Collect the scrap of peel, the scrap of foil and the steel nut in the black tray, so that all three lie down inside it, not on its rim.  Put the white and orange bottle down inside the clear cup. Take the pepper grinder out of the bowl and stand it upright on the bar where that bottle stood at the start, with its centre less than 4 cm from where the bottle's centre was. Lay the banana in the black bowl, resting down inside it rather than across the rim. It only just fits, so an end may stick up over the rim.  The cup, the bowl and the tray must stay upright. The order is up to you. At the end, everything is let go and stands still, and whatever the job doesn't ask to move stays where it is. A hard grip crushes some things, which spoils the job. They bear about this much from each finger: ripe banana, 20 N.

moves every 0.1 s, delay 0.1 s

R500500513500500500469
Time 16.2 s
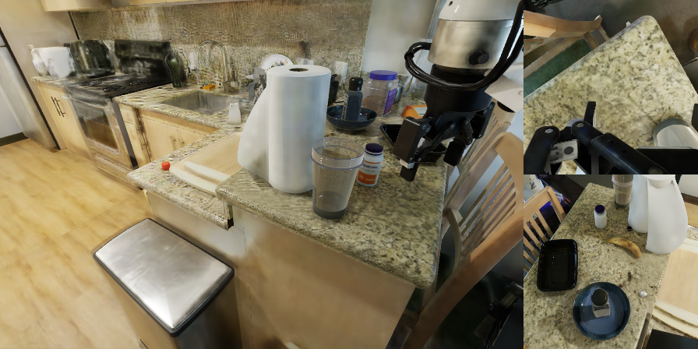C532 R565557337507600507407508465090e658471265

R500499527499500501469
R500499553498499502472
R500498575498499502483
R499497590497498502493
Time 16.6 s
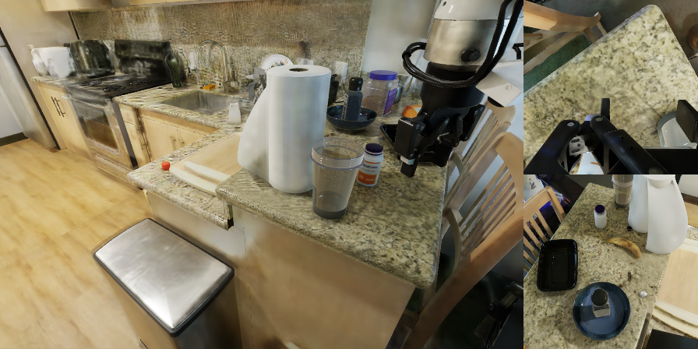C532 R566557344505600506406507466062e656470268

R497498596496498501500
R494499591496498501500
R492500584497498501500
R492504568498497500500
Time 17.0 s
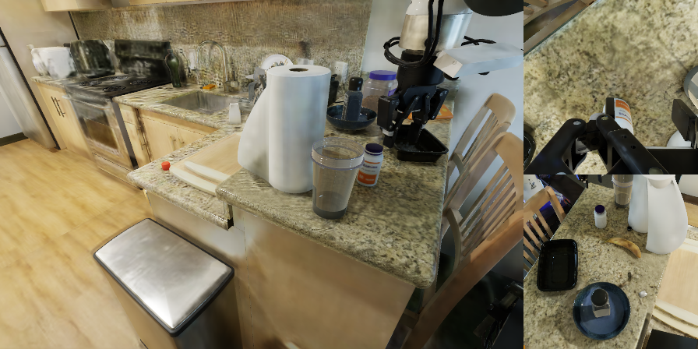C532 R568557369502600503406503466059e648469281

R493507554498497500500
R494509537
R495511526
R496509516500498500500
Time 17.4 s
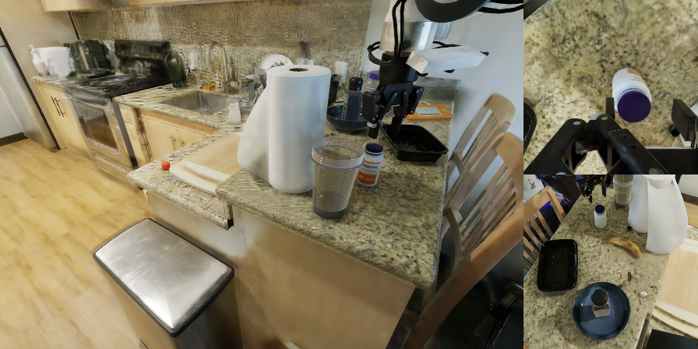C532 R567560384501600500406501465059e642470293

R498507511
R499503508
R500500507
R501498506
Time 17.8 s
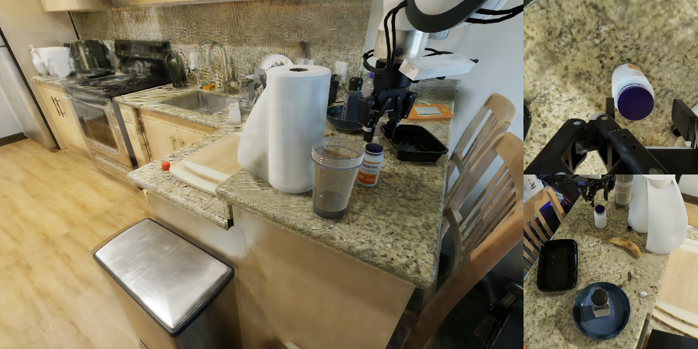C532 R566563386501600500407500464059e640471296

R501498506
R501498506
R501499505
R500499503
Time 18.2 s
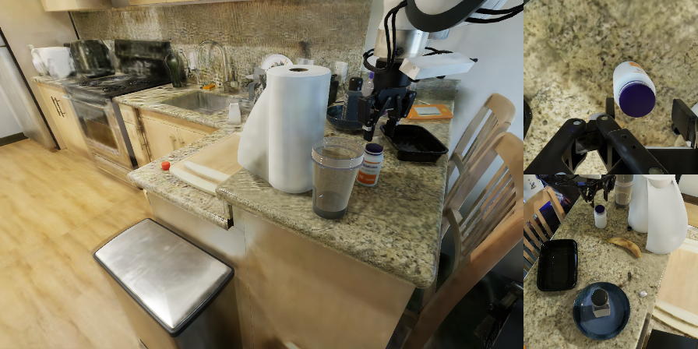C532 R566562387500600501407501464059e640471296

hold
hold
hold
hold
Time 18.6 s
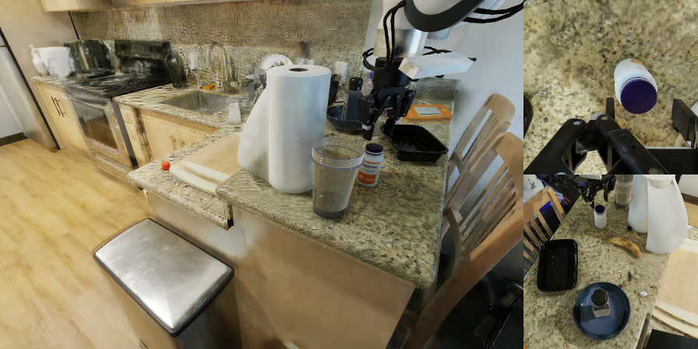C532 R566562388501600501407501463059e640471296

hold
R500507499
R500514499
R500519500
R500521500
R501520499
R501517498
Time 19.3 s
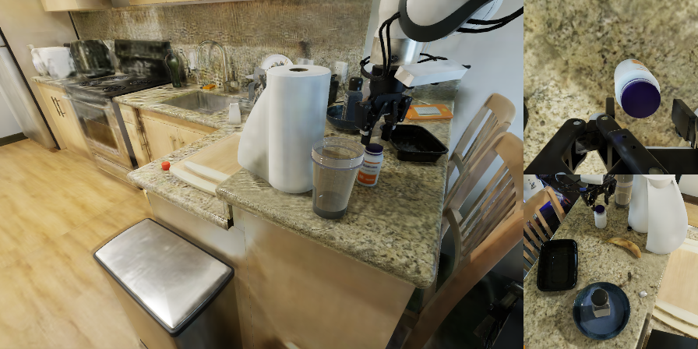C532 R565566388501600500407501463059e639471298

R502513497
R502511497
R502508496
R502506496
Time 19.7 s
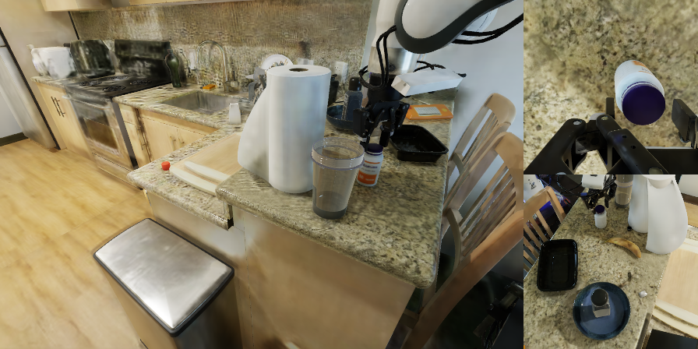C532 R565570388501600500407501463059e638472299

R502504496
R502503497
R501503497501500501460
R502502496500500501460
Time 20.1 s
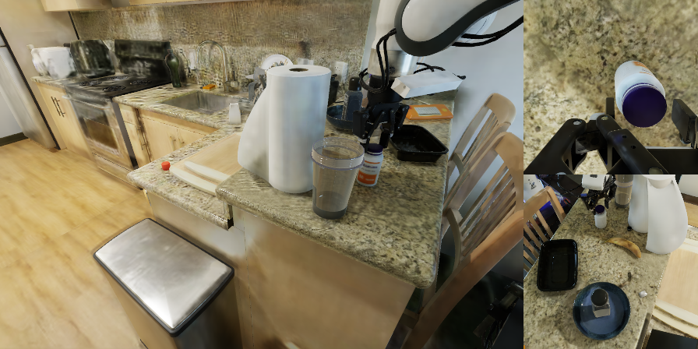C532 R565571388501600500407501463057e638472299

R502501496500500500460
R501499497500500500460
R501498497500500500461
R501498497500500500461
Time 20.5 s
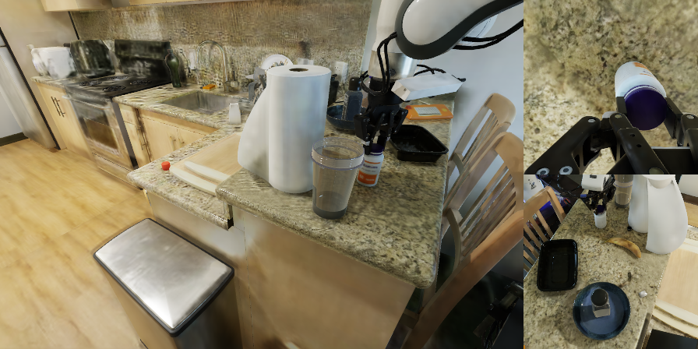C532 R566572388501600500407501463040e638472299

R500498498500500500461
R500498499
R499498500
hold
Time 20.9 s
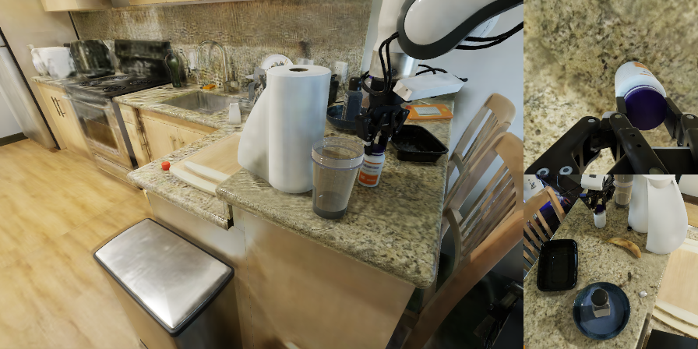C532 R566571388501600500407501463040e639472298

hold
R499489500
R499479500
R499475500
R500475499
R500482499
R500490499
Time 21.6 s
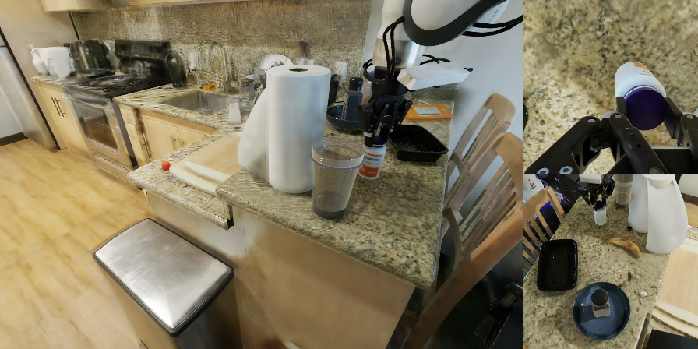C532 R566566388500600502407501463040e640471296

R500495499
R500498499
R500498499
R499498500
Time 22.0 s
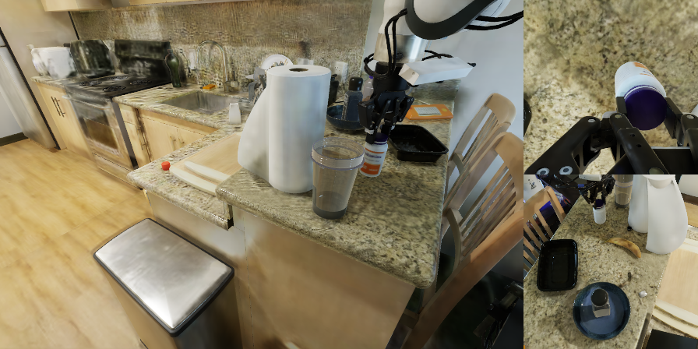C532 R566564387500600502407501463040e640471296

R498499501
R498501502
R498502502
R498503501
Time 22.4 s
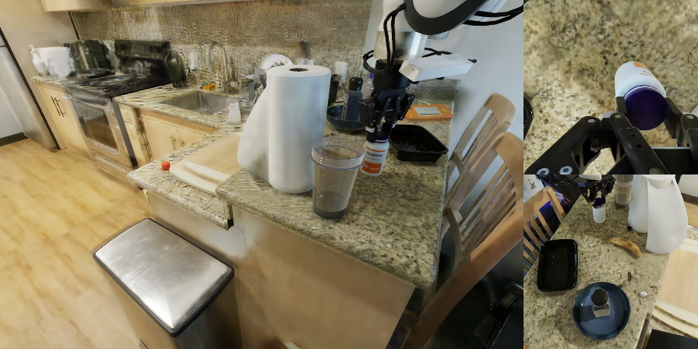C532 R566563387501600501407501463040e640471296

R499502501
hold
hold
hold
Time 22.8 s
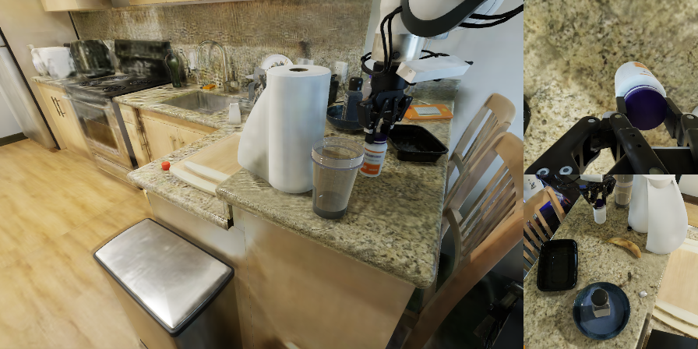C532 R566564388501600500407501463040e640471297

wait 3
R501485500501500501490
R500470500
R497444496502500503490
R494424492503500504490
R484416479504500505490
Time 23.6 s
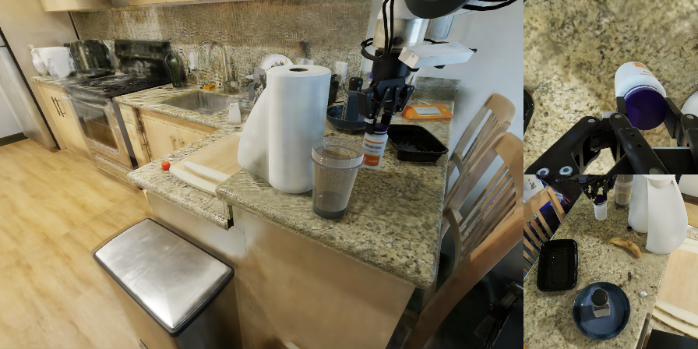C532 R564555388499600501407500463040e640471296

R474416467505500505490
R461427455505500504490
R452436447504501502490
R449445448501502500490
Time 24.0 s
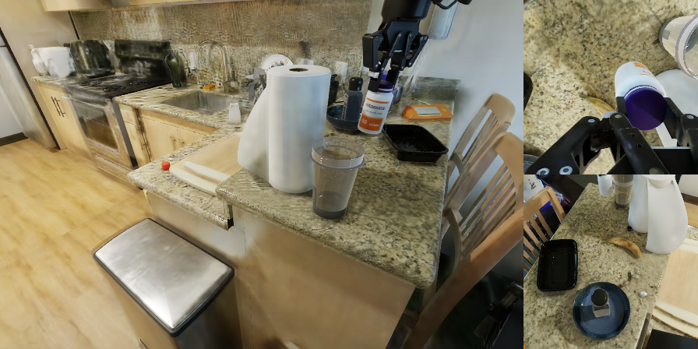C532 R557530379494600505408496462040e643470289

R449449452499502498490
R454464464498503496490
R456478474497503495490
R466511490497503494490
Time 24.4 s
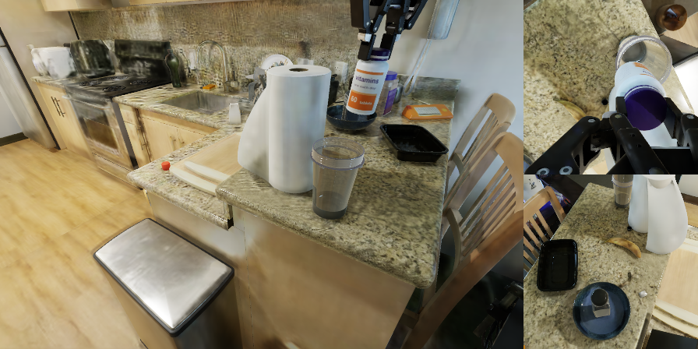C532 R543514361494600504408496461040e641470288

R474538501497503494490
R484557508498503495490
R489563510500503496490
R493562508502503498490
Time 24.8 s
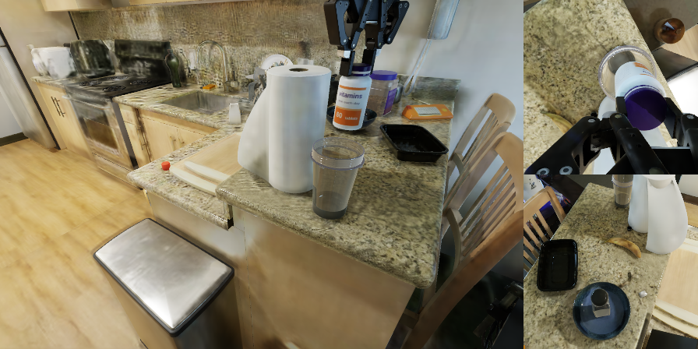C532 R536523359499600498408498461040e635472294

R496558505504503499490
R499555503504502499490
R500553501505502499490
R501550501505502500490
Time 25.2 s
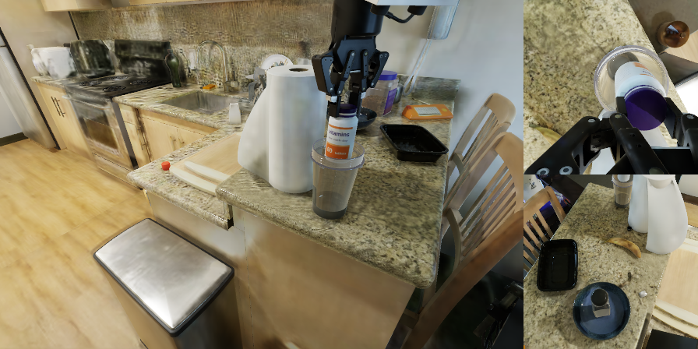C532 R535540360500600496408499462040e634472296

R500547501505502500490
R501541501505502500490
R500536502505502500490
R500530502505502500490
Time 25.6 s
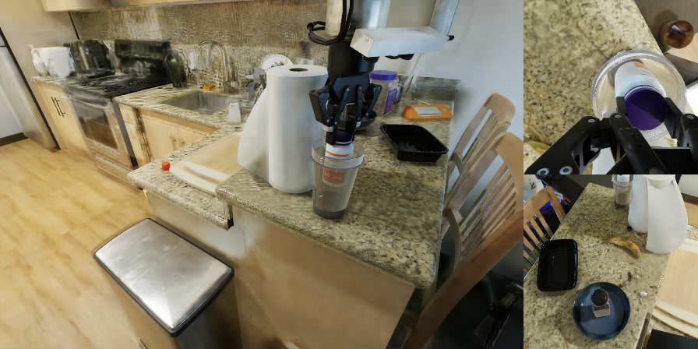C532 R535552360500600496408499462040e633472296

R499526502505502500490
R499522502505502500490
R498519502505501500490
R498517502505501500490
